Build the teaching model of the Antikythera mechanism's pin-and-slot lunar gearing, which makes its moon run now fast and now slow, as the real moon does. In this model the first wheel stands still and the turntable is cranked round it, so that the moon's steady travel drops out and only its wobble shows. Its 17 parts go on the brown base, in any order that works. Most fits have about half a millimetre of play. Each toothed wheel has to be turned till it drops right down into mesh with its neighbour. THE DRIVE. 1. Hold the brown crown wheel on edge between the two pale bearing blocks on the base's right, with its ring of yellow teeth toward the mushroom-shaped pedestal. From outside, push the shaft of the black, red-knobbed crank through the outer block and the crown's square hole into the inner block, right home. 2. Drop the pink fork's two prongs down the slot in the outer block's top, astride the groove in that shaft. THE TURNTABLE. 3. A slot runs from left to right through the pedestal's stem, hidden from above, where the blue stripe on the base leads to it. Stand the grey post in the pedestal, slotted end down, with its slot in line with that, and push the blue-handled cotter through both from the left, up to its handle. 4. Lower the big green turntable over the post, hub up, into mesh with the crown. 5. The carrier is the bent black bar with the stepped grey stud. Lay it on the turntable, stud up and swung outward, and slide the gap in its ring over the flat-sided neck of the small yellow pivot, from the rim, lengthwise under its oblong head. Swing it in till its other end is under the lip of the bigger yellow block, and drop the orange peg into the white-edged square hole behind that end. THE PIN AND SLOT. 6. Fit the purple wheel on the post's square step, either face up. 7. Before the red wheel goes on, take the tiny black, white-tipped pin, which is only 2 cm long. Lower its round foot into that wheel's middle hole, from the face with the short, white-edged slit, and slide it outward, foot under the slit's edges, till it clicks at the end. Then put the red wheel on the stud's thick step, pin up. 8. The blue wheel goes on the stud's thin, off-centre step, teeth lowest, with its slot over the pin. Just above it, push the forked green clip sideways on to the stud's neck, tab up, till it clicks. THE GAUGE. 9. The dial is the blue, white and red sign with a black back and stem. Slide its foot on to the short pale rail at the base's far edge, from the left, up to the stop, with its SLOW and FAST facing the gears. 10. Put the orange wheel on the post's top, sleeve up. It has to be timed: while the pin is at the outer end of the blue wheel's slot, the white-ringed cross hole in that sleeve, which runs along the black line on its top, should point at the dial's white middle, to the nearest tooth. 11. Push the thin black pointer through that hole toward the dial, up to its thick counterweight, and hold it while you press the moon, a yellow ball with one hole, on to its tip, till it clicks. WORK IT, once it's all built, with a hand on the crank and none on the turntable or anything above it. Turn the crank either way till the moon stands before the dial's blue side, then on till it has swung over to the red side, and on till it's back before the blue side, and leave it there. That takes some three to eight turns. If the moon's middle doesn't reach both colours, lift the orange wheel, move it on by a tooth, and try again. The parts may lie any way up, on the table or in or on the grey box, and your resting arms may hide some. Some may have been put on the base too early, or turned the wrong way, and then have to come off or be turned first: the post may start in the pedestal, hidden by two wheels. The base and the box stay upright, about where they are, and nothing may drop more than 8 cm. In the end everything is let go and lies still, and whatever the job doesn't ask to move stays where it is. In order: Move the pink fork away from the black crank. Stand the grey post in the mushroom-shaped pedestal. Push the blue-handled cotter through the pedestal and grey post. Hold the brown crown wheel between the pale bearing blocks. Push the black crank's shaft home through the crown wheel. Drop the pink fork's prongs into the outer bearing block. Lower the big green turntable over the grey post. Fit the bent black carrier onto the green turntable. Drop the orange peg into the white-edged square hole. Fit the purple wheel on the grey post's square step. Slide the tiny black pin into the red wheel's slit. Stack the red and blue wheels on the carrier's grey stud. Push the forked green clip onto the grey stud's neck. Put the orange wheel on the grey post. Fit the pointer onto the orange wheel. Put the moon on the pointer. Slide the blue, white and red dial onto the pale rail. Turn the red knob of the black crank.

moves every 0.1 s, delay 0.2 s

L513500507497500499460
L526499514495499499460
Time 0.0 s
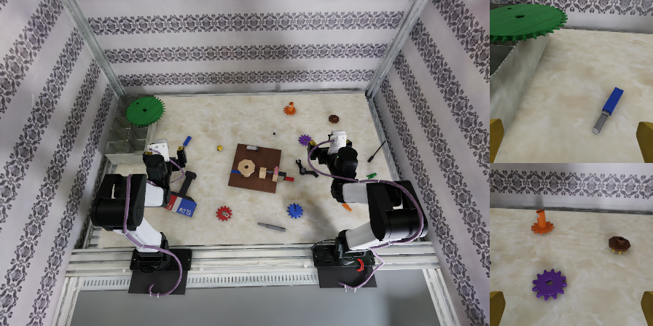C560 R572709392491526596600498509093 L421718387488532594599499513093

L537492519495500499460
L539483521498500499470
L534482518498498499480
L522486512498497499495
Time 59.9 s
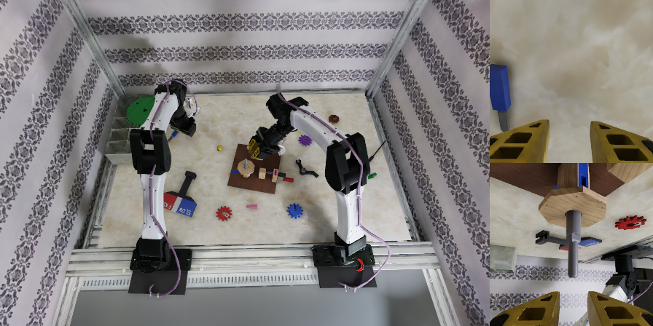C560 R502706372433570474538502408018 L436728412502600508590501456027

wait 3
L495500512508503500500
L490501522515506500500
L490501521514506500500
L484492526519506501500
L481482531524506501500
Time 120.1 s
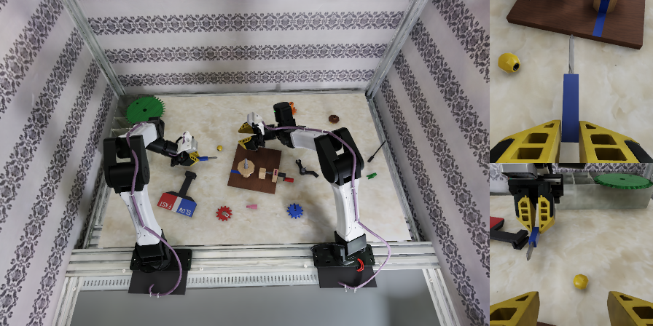C560 R494714394404528501501502600046 L455727377575566499501497400010

R528502491501507490500 L519512490502509504490
R529508485500507489500 L523513503502509504490
R536513477498507488500 L531515508502511505490
R528511486498506490500 L525515509502508504490
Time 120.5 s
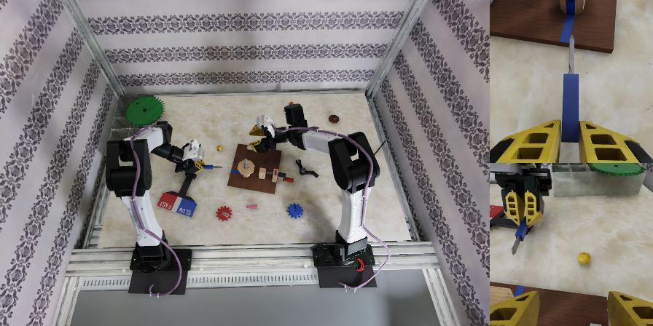C560 R502711390406534506506500600046 L459727372573569494493498400010

R527510486499506490500 L522519508499505503490
R527514480499505489500 L519522506497503503490
R533518471497505488500 L522522510498503503490
R525514482498504490500 L519520508498503502490
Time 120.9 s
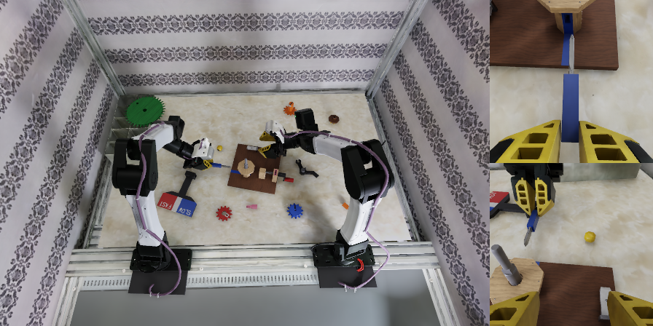C560 R511711383409541510511499599046 L466726375570571491485503401010

R524515482498504490500 L518519503498502502490
R525520477497504490500 L515519499497501502490
R530523468496504489500 L517519497497501501490
R523518478497504491500 L515519498497501501490
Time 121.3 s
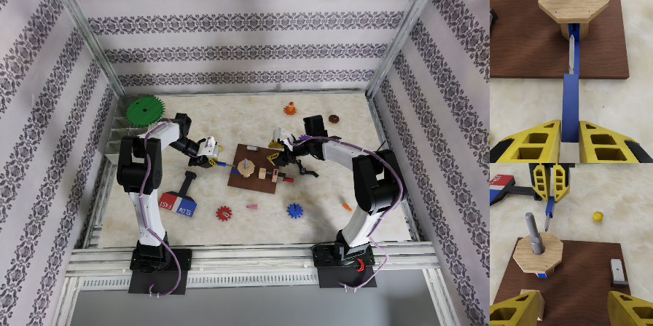C560 R521713374413548513514499599046 L471727376569572490481504402010

R521519479498503491500 L510519498497500501490
R522523477498503491500 L506519499497499501490
R520523479497503492500 L505519499497499501490
R514526487497503494500 L505519498496499501490
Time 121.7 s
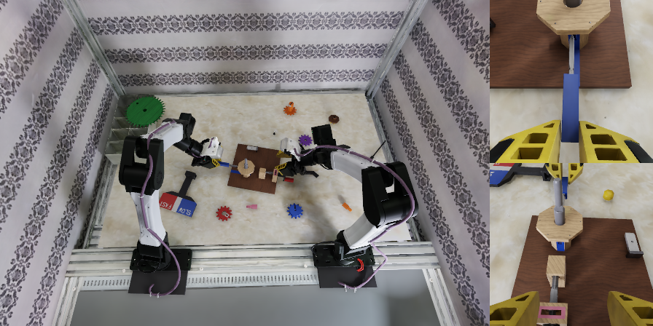C560 R526715368416552515516498599046 L473727376569572489481504402010

R507529494497502495500 L505519497496500501490
R505527498497502496500 L504518496496500501490
R504520503499501497500 L503516495496500501490
R503515506499501497500 L501509497
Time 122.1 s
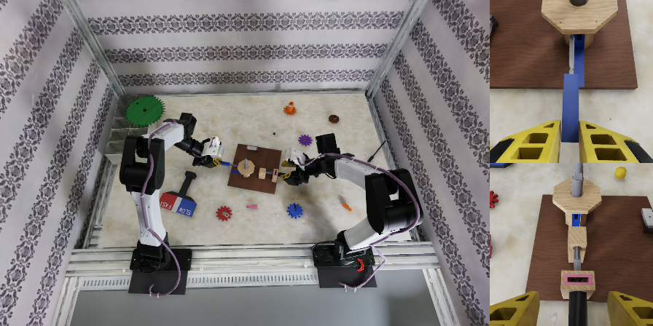C560 R530720362418556514517500599046 L474729377569572489481503402010

R496518507499502497500 L500503499
R491520508498502498500
R488522509498503498500
R487522506497502498500
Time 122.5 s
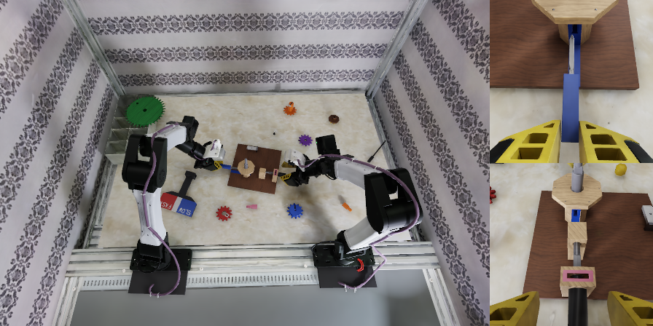C560 R529721364418555516518498598046 L475731376569572488481501402010

R488521505497502498500
R490520505497502497500
R492519503496502497500
R493520502496502497500
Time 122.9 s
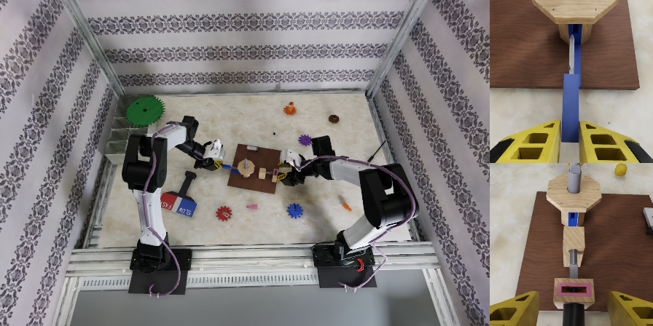C560 R526723365418555516517497598046 L475732376569572488481501402010

R492520502496501498500
R492521501496501497500
R494519501496501497500
R496516501497502497500
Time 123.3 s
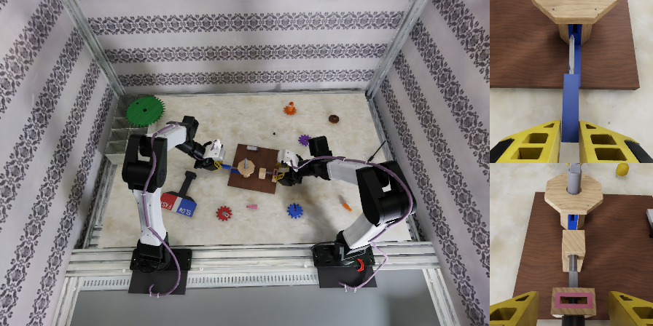C560 R524725365418555515517498599046 L475732376569572488481501402010

R498515502497502498500
R498516501497502498500
R498516500496502498500
R498516500496502497500
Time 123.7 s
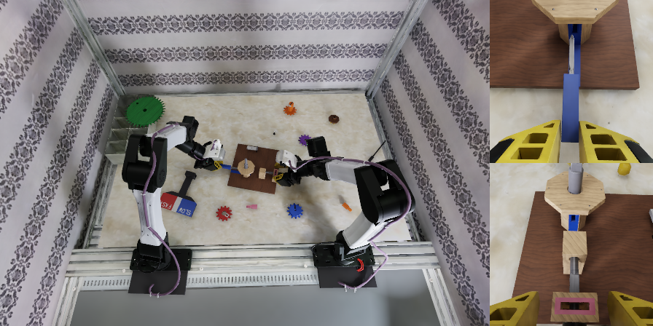C560 R524726365418555516517498598046 L475732376569572488481501402010

R499513500497501498500
R499507500
R500503501
hold
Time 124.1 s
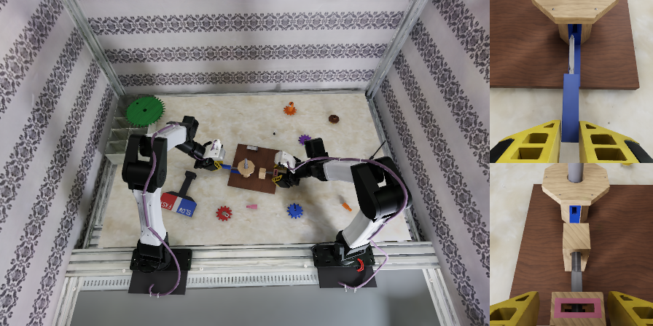C560 R523729365419557515518500598046 L475732376569572488481501402010

hold
hold
hold
R500500501500500500480 L502500499
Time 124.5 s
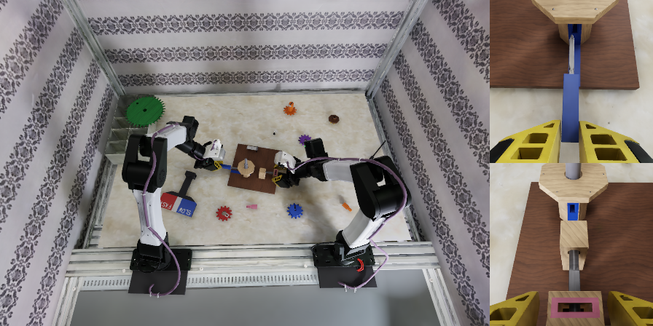C560 R523729365420557515518500598046 L475732376569572488481501402010

R501499502500500499480 L504500498
R501499502500500499489 L503500498
R501499502 L503499499
R501499502500500500489 L502498501
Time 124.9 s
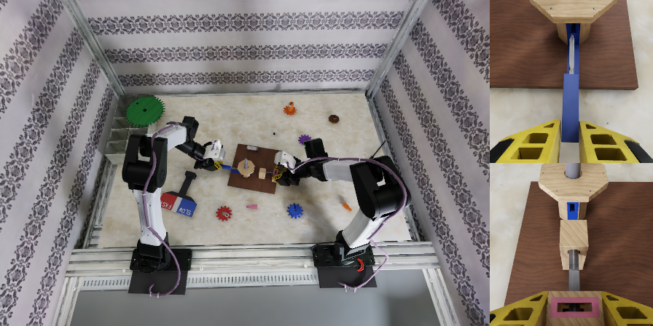C560 R523729365420557515518500598030 L475732375568572487481500402010

R501499502500500500489 L502498502
R500499502500500500489 L502498502
R501499502 L502498502
R501499502 L502498502
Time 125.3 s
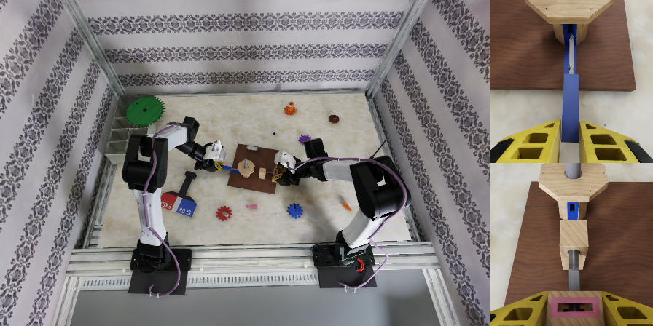C560 R523729365420557515518500598030 L475732375568572487481500402010

R500499502 L501498502
R500499502 L501498502
R501499502 L500498502
R501499502 L500498502
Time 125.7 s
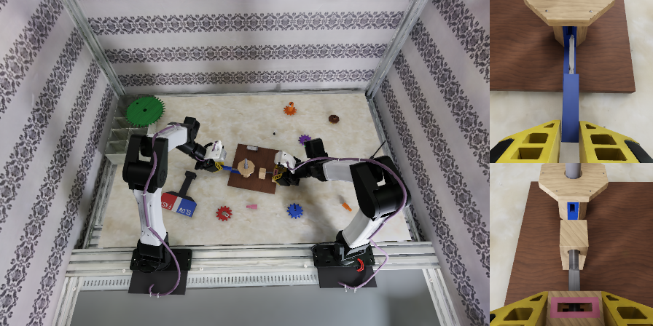C560 R523729365420557515518500598030 L475732375568572487481500402010

R500499502 L500498501
R500499502 L500498501
hold
R500499502
R500499501
hold
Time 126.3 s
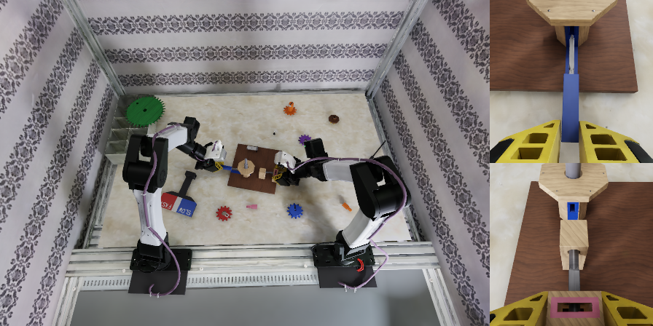C560 R523729365420558515518500598030 L475732375569572487481500402010

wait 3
L500498501500500499490
L501498501500500498490
L501499501
L501499501
L502498501
L503498500
L504498500
L506498500
L506498499
L507498498
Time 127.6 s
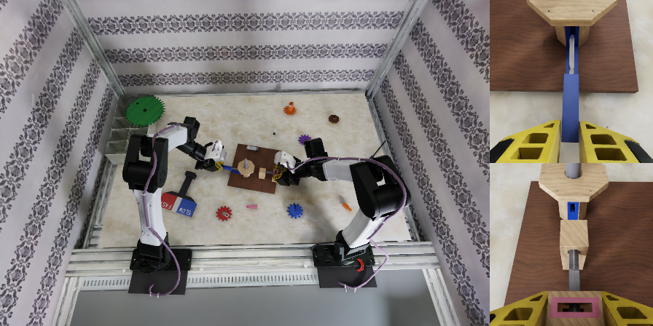C560 R523729365420558515518500598030 L476732375569572487481501402010

L507498497
L507499497
L507499497
L507498498
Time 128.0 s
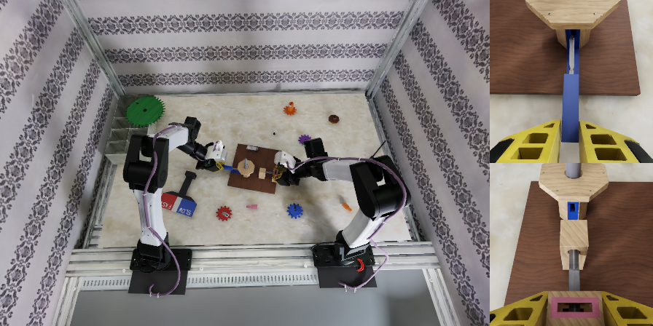C560 R523729365420558515518500598030 L476733375569572487481501402010

L508498499
L509497499
L510496499
L511497498
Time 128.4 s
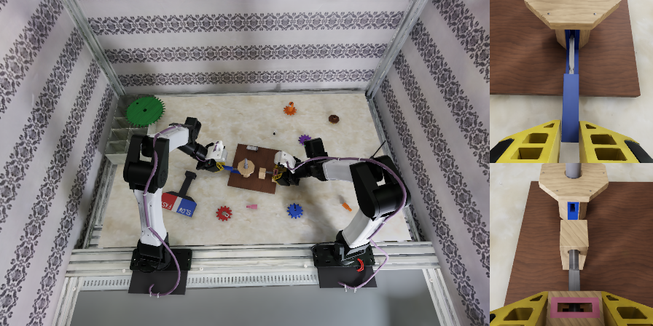C560 R523729365420558515518500598030 L476733375569572487482500402010

L511497498
L511496498
L511496498
L511496498
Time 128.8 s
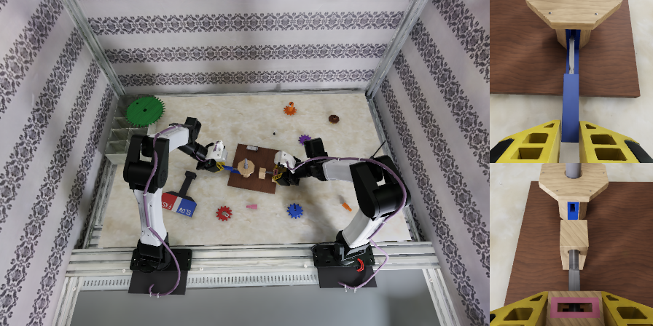C560 R523729365420558515518500598030 L476733375569572487483499402010

L511496498
L511496498
L510497498
L510497498501502497490
L510497498500502497490
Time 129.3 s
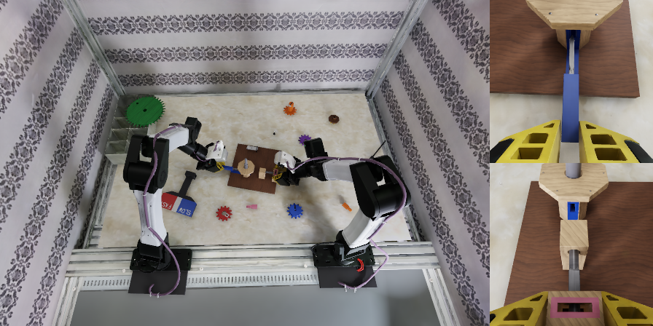C560 R523729365420558515518500598030 L476733375568572488483499401010

L510497498500502497490
L510497498500502497490
L510497498500502497490
L510497498500502497490
L510497498500502497490
L510497498501502497490
L510497498500502497490
L507498499501502497490
L504498499501502497490
L501498500501502497490
L498499501501502496490
L498499501501502496490
L497498502501502496490
L497497503500501496490
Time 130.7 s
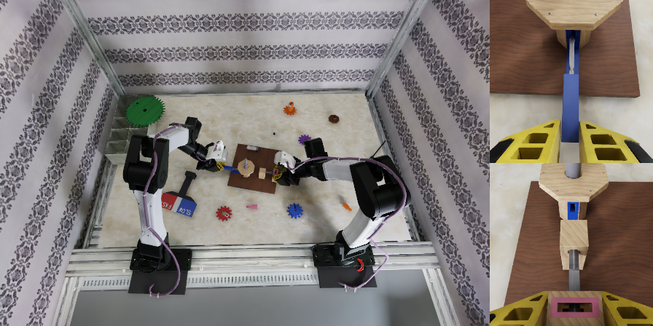C560 R523729365420558515518500598030 L476733375568573488482501402010

L497497502499501496490
L497497502499501496490
L497497502499500496490
L497497502499500496490
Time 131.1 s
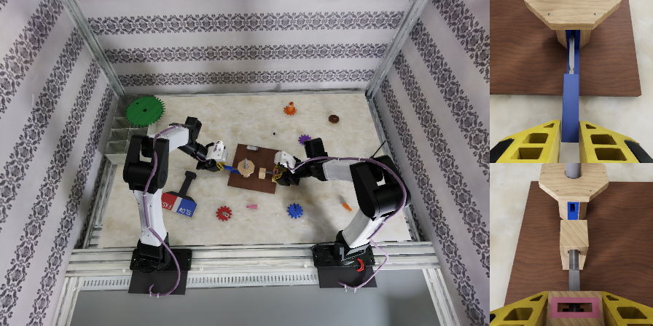C560 R523729365420558515518500598030 L476733375568573488481502402010

L497497502499500496490
L497498502498500497490
L498498501498500498490
L496501501
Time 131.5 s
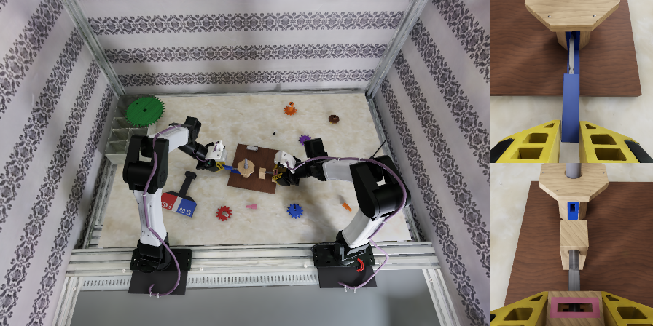C560 R523729365420558515518500598030 L477731375570570488480503402010

L496501501
L496501500
L497501500
L498502500
